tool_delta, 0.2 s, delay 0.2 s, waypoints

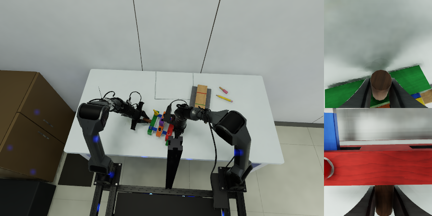R 88 986 415, 0 100 0, 30 0 95, 20. L -100 982 479, 62 78 1, 29 -24 93, 21. Camera 1016, -1 87 49, 100 1 0

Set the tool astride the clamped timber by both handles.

R484517433500500499480 L451534461499499501479
